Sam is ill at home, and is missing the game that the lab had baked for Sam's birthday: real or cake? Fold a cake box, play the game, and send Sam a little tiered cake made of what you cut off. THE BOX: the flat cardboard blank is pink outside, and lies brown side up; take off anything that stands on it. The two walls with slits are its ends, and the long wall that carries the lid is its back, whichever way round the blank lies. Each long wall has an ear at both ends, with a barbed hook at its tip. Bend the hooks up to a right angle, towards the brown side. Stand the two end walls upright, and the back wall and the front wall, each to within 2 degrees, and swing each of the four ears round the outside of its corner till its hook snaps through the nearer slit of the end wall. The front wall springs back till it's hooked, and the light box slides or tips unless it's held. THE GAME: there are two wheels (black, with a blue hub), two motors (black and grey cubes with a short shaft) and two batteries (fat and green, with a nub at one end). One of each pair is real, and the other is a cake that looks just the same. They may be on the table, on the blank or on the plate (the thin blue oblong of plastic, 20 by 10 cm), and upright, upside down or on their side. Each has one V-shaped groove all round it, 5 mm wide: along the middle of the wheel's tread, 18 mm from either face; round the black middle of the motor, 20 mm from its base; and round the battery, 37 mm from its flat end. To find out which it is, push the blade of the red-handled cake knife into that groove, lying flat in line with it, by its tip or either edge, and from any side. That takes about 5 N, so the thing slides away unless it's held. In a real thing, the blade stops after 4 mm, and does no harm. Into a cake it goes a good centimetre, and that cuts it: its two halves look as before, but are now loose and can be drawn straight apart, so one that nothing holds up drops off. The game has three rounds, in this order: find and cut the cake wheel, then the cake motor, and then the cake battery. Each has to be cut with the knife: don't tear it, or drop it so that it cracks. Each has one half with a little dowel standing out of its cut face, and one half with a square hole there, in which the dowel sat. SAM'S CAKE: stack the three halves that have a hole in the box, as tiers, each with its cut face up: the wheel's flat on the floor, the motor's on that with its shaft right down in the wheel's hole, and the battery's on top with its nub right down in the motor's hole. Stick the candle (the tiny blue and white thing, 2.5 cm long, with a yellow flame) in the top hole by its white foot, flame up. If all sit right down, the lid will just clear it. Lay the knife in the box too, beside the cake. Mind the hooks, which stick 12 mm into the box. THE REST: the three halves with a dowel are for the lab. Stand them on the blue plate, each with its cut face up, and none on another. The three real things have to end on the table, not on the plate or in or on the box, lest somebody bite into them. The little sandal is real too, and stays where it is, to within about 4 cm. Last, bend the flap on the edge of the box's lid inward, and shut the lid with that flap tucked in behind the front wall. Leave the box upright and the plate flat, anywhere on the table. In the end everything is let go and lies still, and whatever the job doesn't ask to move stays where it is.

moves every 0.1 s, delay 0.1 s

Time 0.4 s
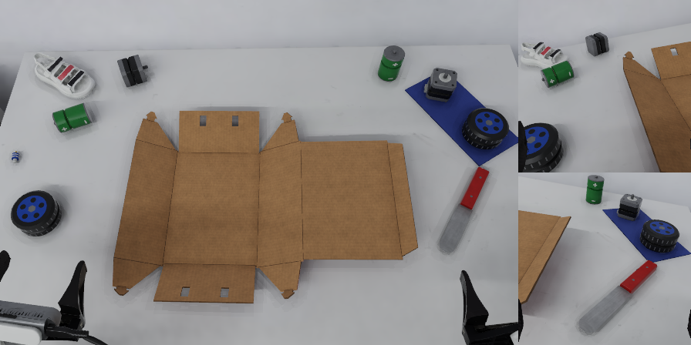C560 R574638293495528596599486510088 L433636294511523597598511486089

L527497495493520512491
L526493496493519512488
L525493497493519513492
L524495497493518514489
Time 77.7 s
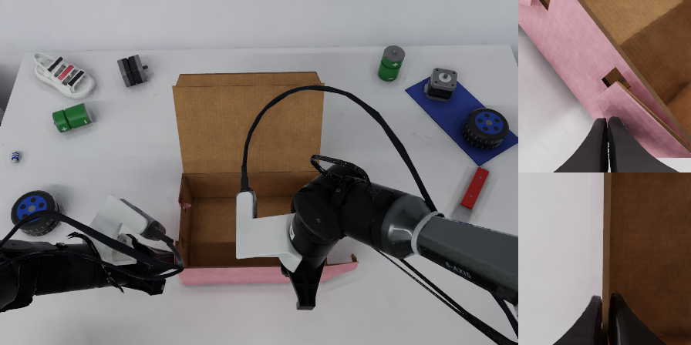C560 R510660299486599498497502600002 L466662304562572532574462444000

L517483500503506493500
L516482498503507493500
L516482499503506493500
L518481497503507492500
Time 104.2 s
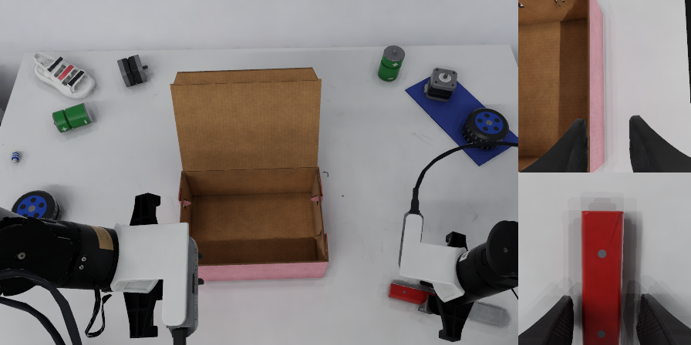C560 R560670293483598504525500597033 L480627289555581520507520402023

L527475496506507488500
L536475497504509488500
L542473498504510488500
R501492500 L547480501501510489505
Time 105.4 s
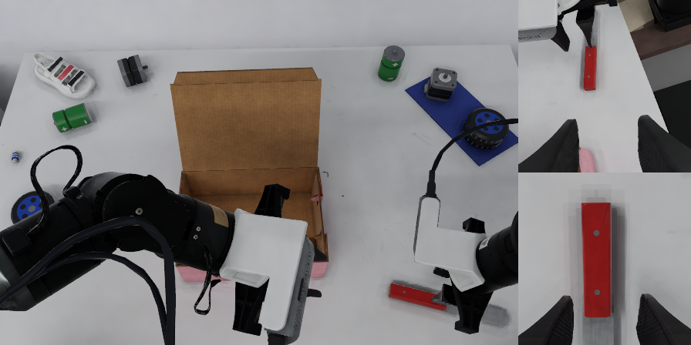C560 R562659294483598506527499596033 L516620286573568497480518404032

R514499529502508503509 L546513507495502495500
R517500535503509505509 L543514507495501495500
R518499540504511506505 L541514506495501495500
R512499531504508504500 L532507504496500495500
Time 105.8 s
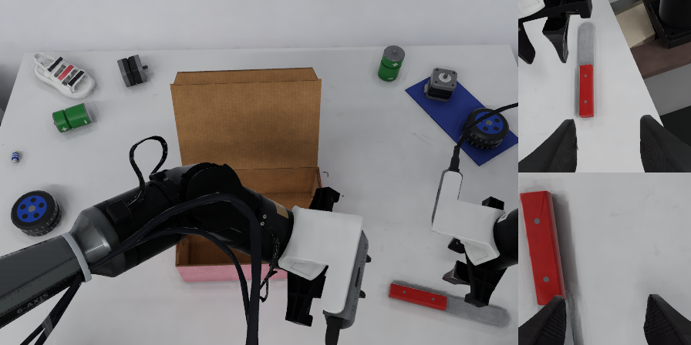C560 R568658303481598509537498593041 L529628288573568490476512404034

R512499533504509504511 L530508504496500495505
R515498536504510505511 L532510504496500495505
R518497542505512505506 L535514504496500495500
R513498534505509504500 L528508502497500495500
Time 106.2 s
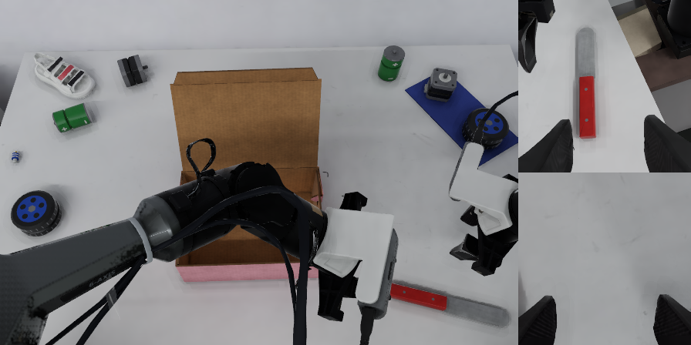C560 R573657313478597514547498588052 L538636290573567485474507404038

R513497534505509504511 L527508502497499495500
R515496537506510505511 L528509503497499494500
R518495543506512505506 L532513503496499494500
R513495534506510504500 L525507501497500495500
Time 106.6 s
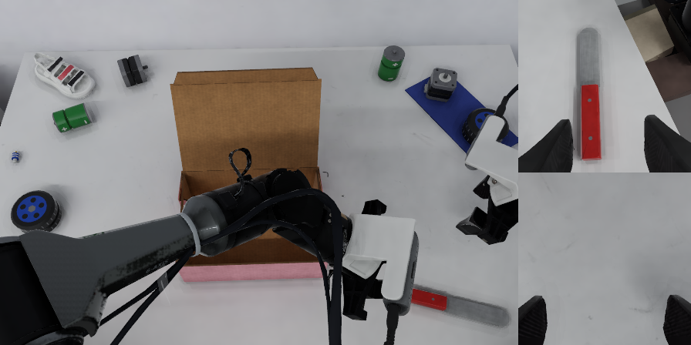C560 R578657323476595519556498583062 L545645291573566483475503403038

R514494534506510504511 L523504501497500495500
R516493537506512505511 L523503500498500494500
R519492544507514505506 L525506501497499494500
R513492534506511505500 L520501500498499495500
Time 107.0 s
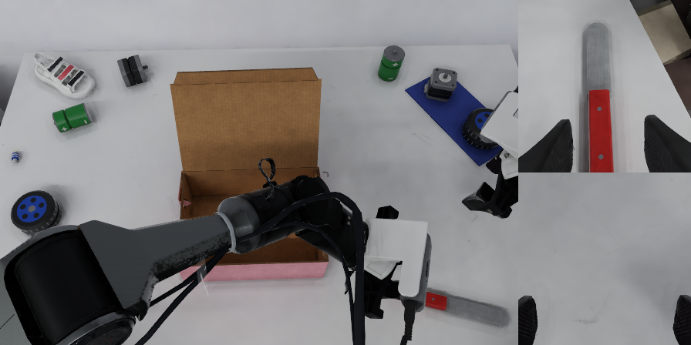C560 R584657334474594524564498576073 L552653293574565482475501403038

R513491534506511505511 L518496499498499495500
R515490538507512505511 L516492499499500494500
R518488543507514505506 L517492499499500494500
R514488535507512504500 L514490498499500494500
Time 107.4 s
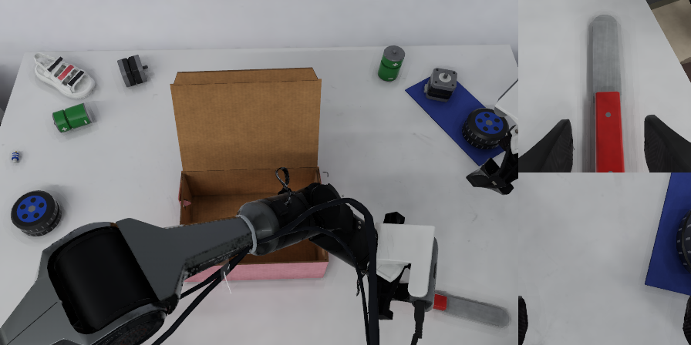C560 R589657345474592530573498569084 L556660294574565481476498403038

R512487531506511504505 L511485497500500494500
R511486529507509504505 L508480496500500494500
R510485529507509504500 L507477496500501494500
R509484526507508503500 L507477496500501495500
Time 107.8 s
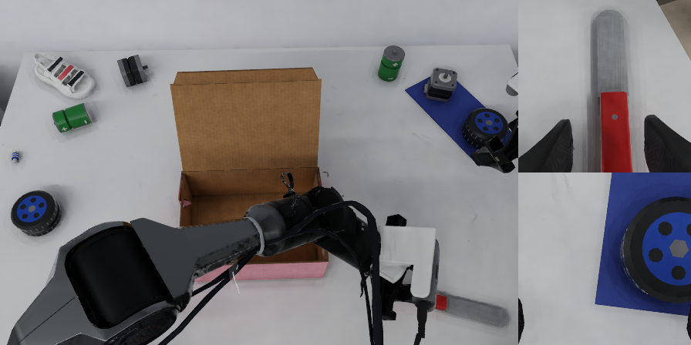C560 R594658353474590534579499561088 L557663295574564481477498403038

R506484521506507503500 L506477495500501495500
R505484518506506502500 L506478495500501495500
R504483517506505502500 L505480495500501495500
R503483516506505502500 L503484496500501496500
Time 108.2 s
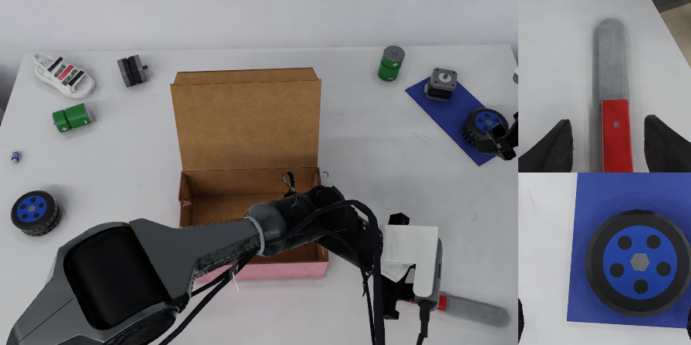C560 R597658358475589537583500556088 L558660295575563482477499403038

R503482515506505502500 L502490497
R502482515506505502500 L500496497
R502481515507505502500 L500499498
R502481513507504502500
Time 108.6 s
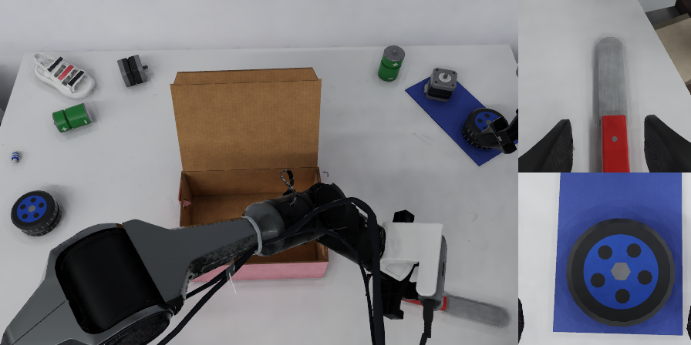C560 R598658361475589538585501553088 L559657294577561481477500403038

R501481510506503501500
R500481509506502501500
R499481508506502501500
R499482507506502501500
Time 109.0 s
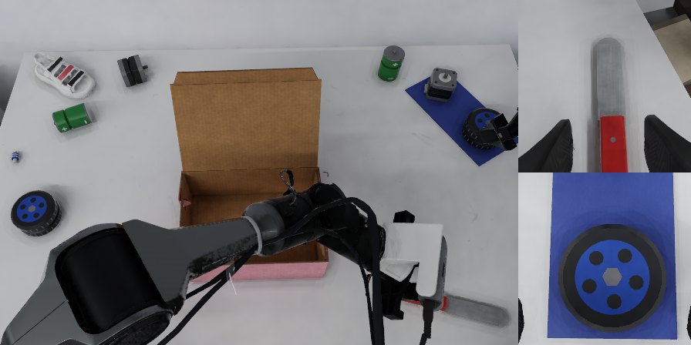C560 R599658362475589539585501552088 L559657294577561481476500403038

R499482507506502501500
R499483506505501500500
R499486504504501500500
R500490503
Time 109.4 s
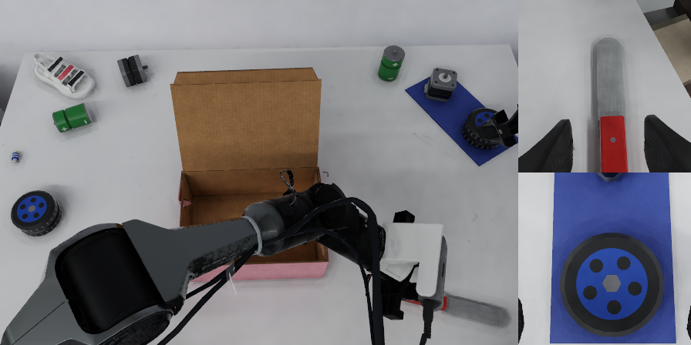C560 R598656363474587542586501551088 L559657294577561481476500403038

R500495502
R500498501
hold
hold
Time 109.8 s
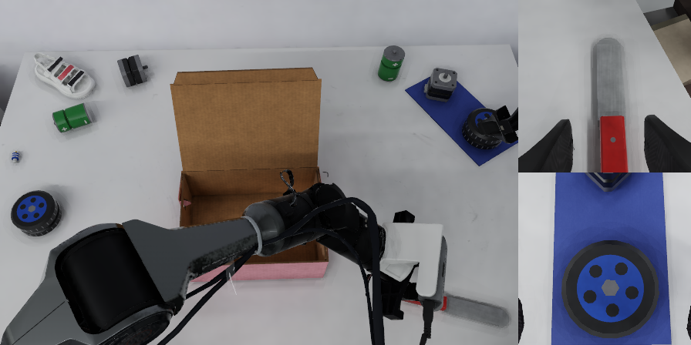C560 R598654364474586543586501551088 L559657294577561481476500403038

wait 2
R500511504 L505509498
R499520507 L510517497
R498527508 L512523496
R495531506 L512525498
R494529504 L510522501
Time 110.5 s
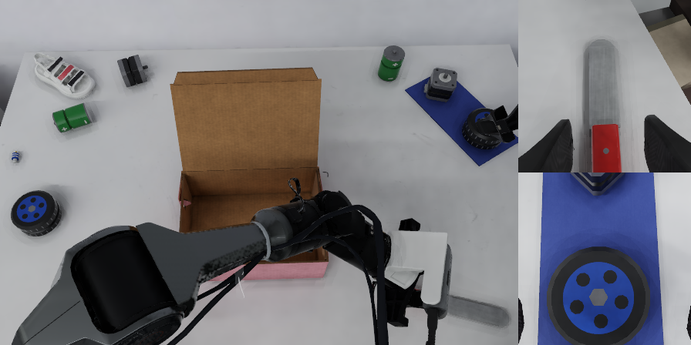C560 R599657366475586545587499550088 L562661292577560479475499403038

R495521502 L507515503
R496518501 L505512503
R496517501498499499500 L505511502
R495518501 L505511502
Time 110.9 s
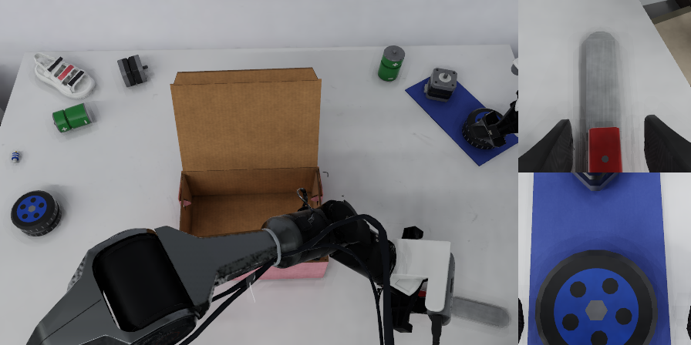C560 R598662367475586545587499550088 L564665291577560480475499403038

R495518500 L505512502
R495517500 L505512502
R495517500 L505511502
R496516499 L504509502
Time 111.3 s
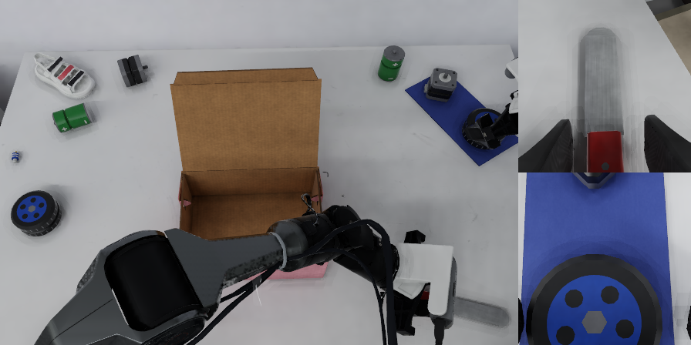C560 R598665368476586545587498550088 L565668291577560480475499403038

R496513498 L502507502
R496510498 L501505502
R496509497 L501504503
R496508497 L500504502
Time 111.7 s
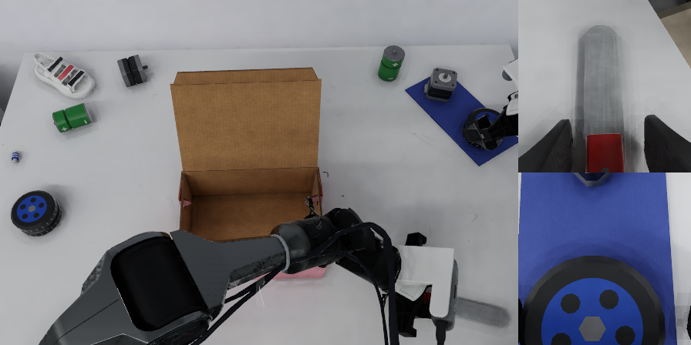C560 R598666369476586545587498550088 L566669291577560480475499403038

R496508497 L500504502
R497507497 L500503502
R498505498 L500502501
R500502499
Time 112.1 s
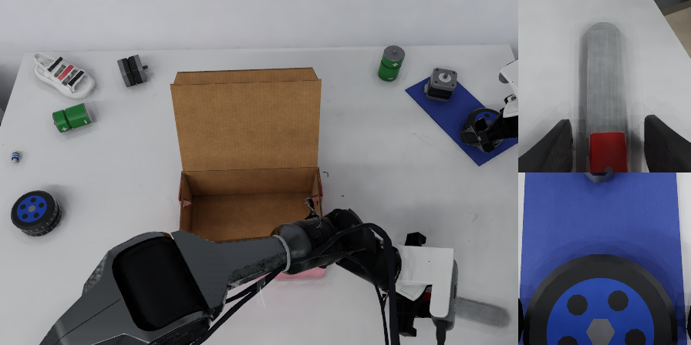C560 R597668368475586544586499550088 L566670291577561481476500403038

hold
hold
hold
R500500500500500500460 L500500500499500500462
R500500500500500500460 L500500500499500500462
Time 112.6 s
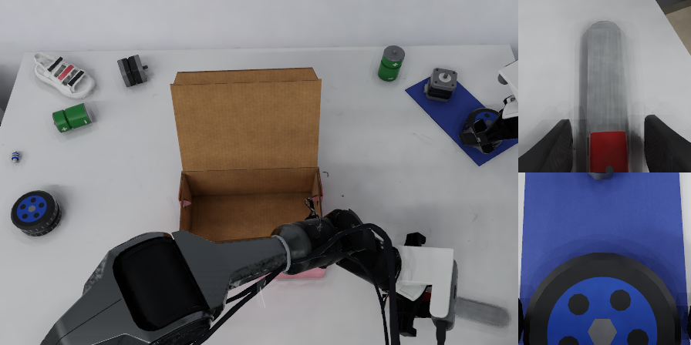C560 R597668368475587544586499550081 L566670291577561481476500403031

R500500500500500500460 L500500500500500500477
R500500500500500500460 L500500500500500500481
R500500500500500500460 L499500500500500501481
R500500500500500500460 L499500500500500500481
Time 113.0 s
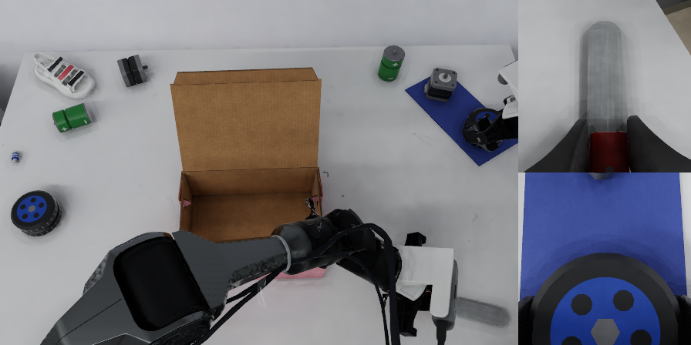C560 R597668368475587544586499550070 L566670291577561481476500403020

hold
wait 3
R500492499 L499493500
R500484499 L499485500
R499477499 L499479500
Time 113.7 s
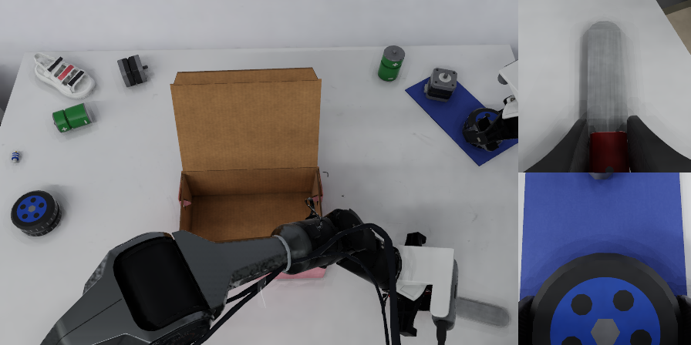C560 R597668368476587544586499550070 L566670291577561481476500403020

R500470500 L499473500
R501460497503499500490 L500471499
R502454495506499499490 L501469499
R497453487507498498490 L496470502500500499490
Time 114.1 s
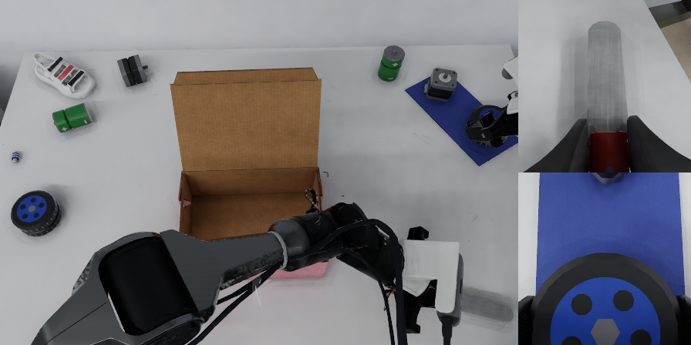C560 R596663367475587542586500551070 L566664291577562481477499403020

R493456479506498498490 L490472503
R490461476505497498490 L487475505500498500490
R483468474504495499490 L479475509500497500490
R478473472503494499490 L472474512499496500490
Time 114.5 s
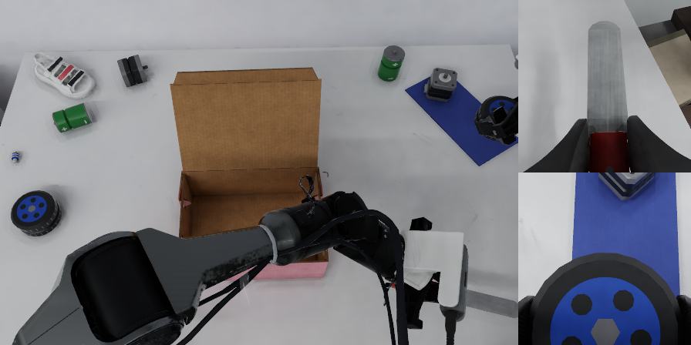C560 R594650360476585546584495553070 L563655291577561481477500403020

R475477472502493499490 L469473513500495500490
R471481472501493500490 L467475514500495500490
R468484472501492500490 L465478514500495501490
R468487472500491501490 L465481513499496501490
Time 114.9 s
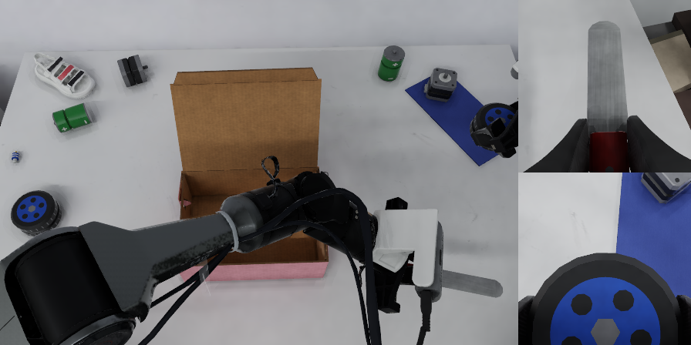C560 R586644351474585546580493559070 L553646295578561485481500402020

R467491472500490501490 L463485514499495501490
R466493472500489501490 L461489514499495501490
R466495474500490501490 L461491514499495501490
R464497474499489501490 L461495515499496501490
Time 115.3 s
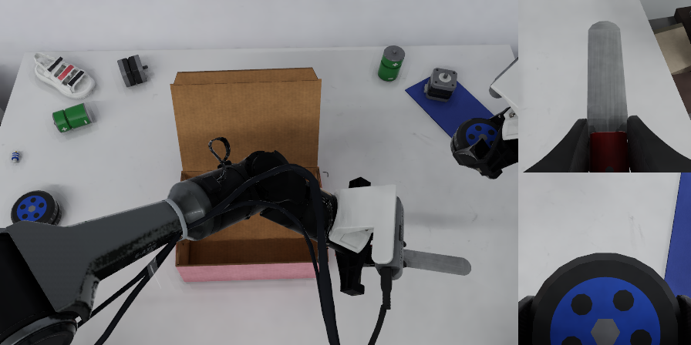C560 R575640341469585543573492568070 L541640299579561489486499401020

R463499474499488501490 L460497515499496501490
R463500474498488502490 L460500515499496501490
R463502475498487502490 L460503514499496501490
R462504475497486502490 L460505514499497501490
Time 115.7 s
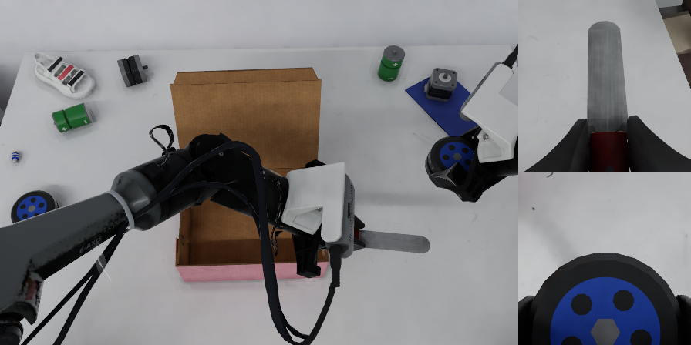C560 R564639332464585538562491578070 L528636304579561493491500400020

R462505476497486502490 L461507514499497501490
R462507477496486502490 L460509514498496501490
R462508478496485502490 L459512514498496501490
R464508479495486502490 L461514513497497501490
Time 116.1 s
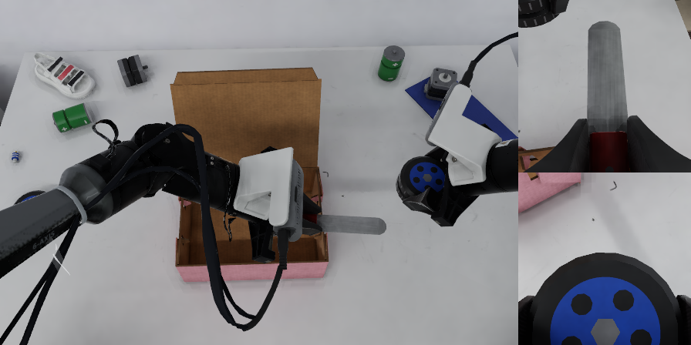C560 R552640324459586531548492587070 L514636309579561497496501400020

R464510480495485501490 L461517512497497500490
R466511482494486501490 L463519511497497500490
R474510487494489501490 L474517507497498500490
R479512490494491501490 L480515505496498500490
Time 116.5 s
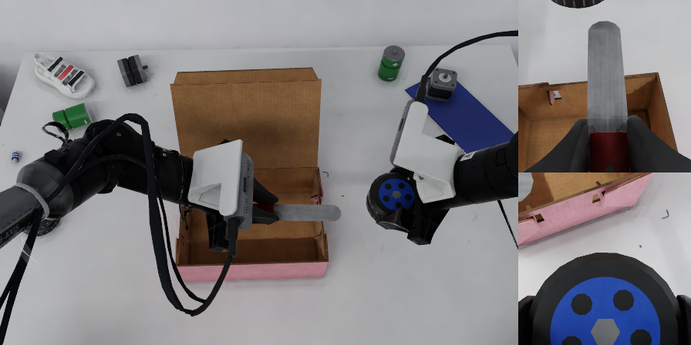C560 R542641318455586523534493594070 L501638314579561502500503400020

R481513492493492501490 L482515504495498499490
R485511495494494501490 L487513501495499499490
R490508497495497501490 L500511499495500499490
R494505500496499502490 L510509498495500499490
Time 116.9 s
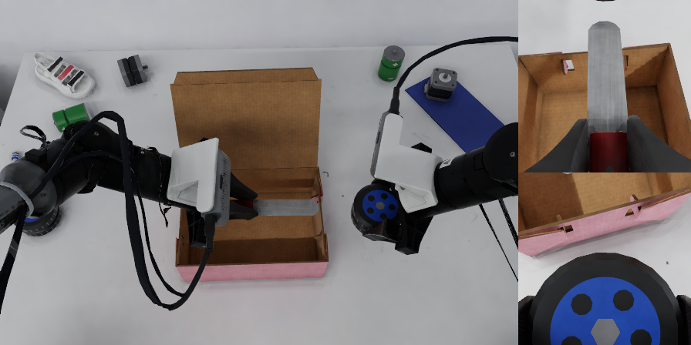C560 R537644316454587517526495597070 L495640316579562504502504400020

R495504501496500502490 L515508497494500499490
R496504501496500502490 L512508499495499499490
R496504501496500501490 L511509502495498499490
R497503500497500501490 L510510503495498499490
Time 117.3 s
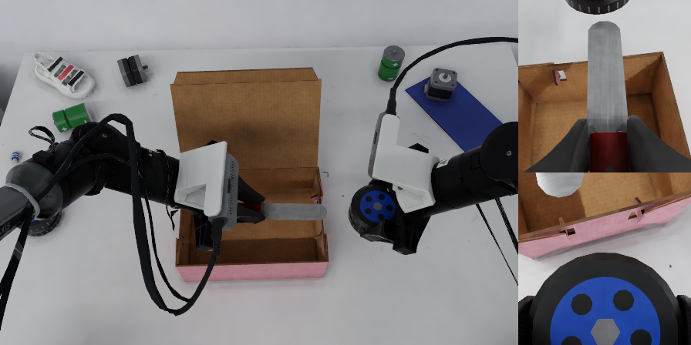C560 R537644316453587515525497597070 L498640315579561502500504400020

R498501500 L511510503495498499490
L512509503494498499490
L512509503494498500490
L510509503495498500490
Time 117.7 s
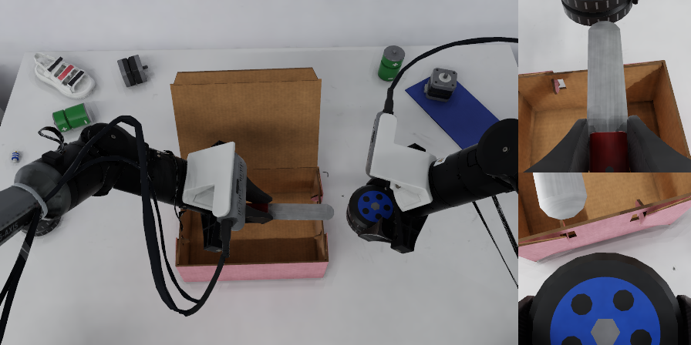C560 R536645316452587514525498597070 L501640315579561502500503400020

L507510503495498500490
L504510503495498500490
L503510504495498500490
L503509504495498500490
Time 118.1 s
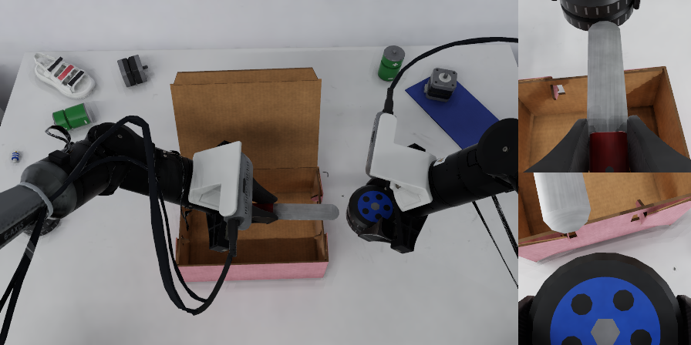C560 R536645316452587513525499597070 L502640315579561502500503400020

L503509503495498500490
L502507502496499499490
L502504501
hold
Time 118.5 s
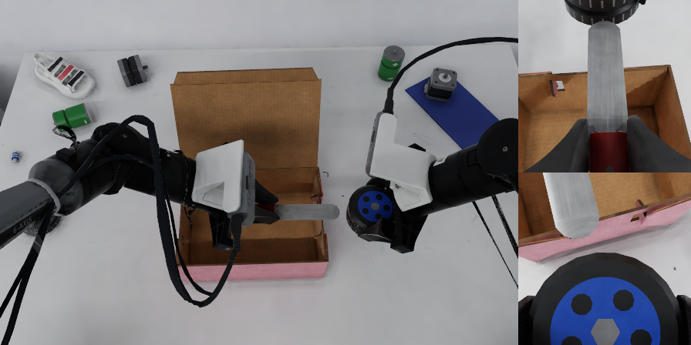C560 R536645316452587513525499597070 L503642315579561501502499400020

hold
hold
hold
L502502499500501498490
L504504500500501496490
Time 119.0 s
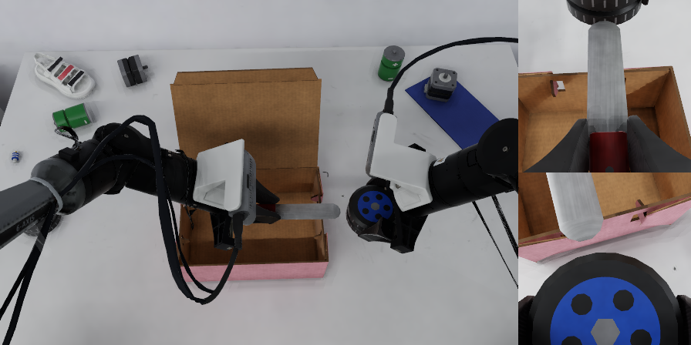C560 R536645316452587513525499597070 L503643316579561501502499400020

L505506499500501494490
L503505498499501496490
L502504496
L502502495
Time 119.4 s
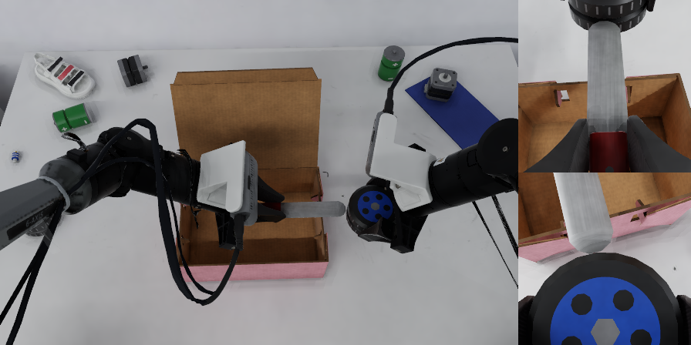C560 R536645316452587513525499597070 L505644317582557501502500400020

L501501495
L500501495
L501501495
L502501495
L503501495
L504501496
L503501497
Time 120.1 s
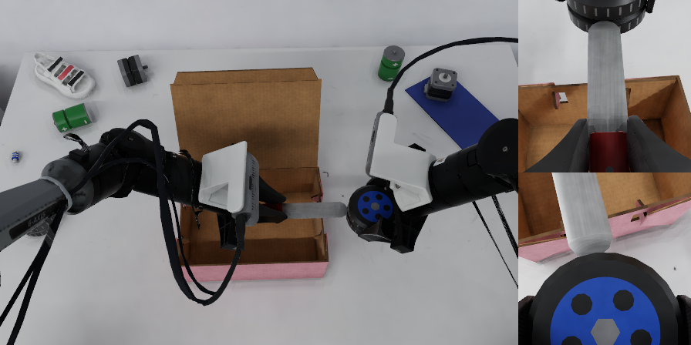C560 R536645316452587513525499597070 L506644316582557501501500400020

L502501498
hold
hold
hold
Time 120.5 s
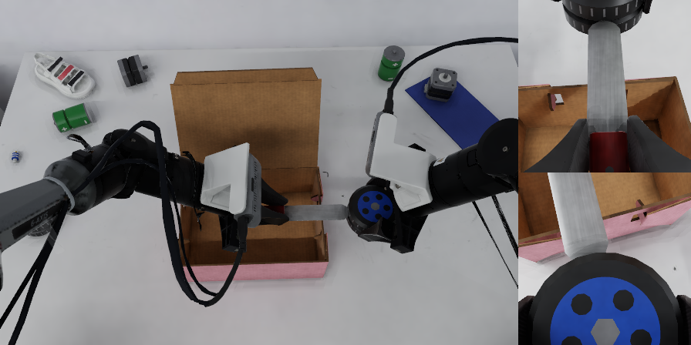C560 R536645316452587513525499597070 L506644316582557500501499400020

hold
L500501499
L501502500
L502502500
L503501499
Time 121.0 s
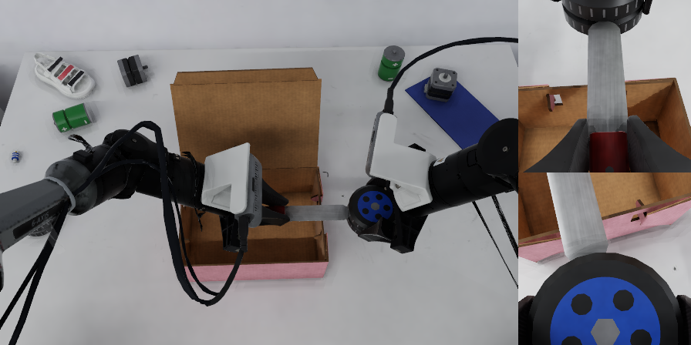C560 R536645316452587513525499597070 L506644316582557500501498400020

R498500499 L506500499
R497499499499500501490 L508499498501501499490
R497499499 L508499498
R496498499 L509497497
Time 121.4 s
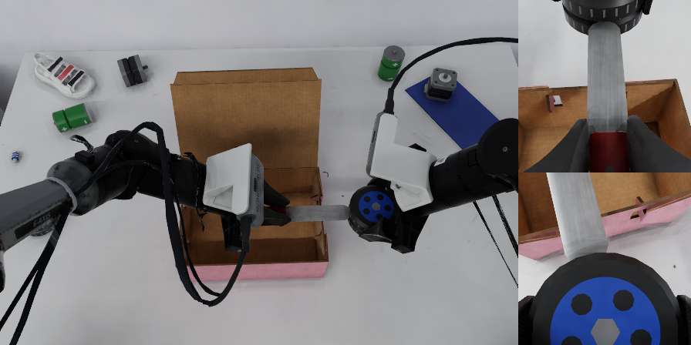C560 R537645316453587513526499597070 L507645316582557500502498400020

R493497498500499502490 L511495496
R493497498 L511495496
R491497497499499503490 L512494495500502498490
R489496497499499504490 L514493494500502497490
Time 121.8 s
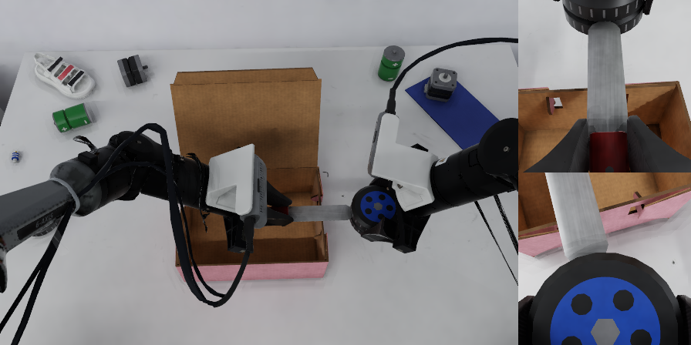C560 R537645316454588513526499597070 L508645316582557501502498400020

R488496496499499504490 L514493494500502497490
R489496496499499504490 L513493494500503497490
R488496496499498504490 L512493494500503497490
R488496496499498504490 L512493494500503497490
